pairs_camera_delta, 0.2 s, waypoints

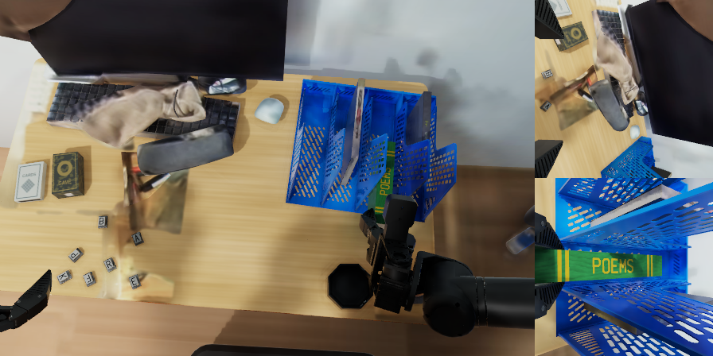R 242 84 1013, 10 -33 94, 99 14 -6, 34. L -390 125 772, 32 -49 81, 92 38 -13, 108. Camera 1071, 0 -34 -94

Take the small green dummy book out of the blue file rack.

R: position x=-6 y=+18 z=-28 rotation rx=+0.6 ry=-0.4 rz=+0.0 grip=-34
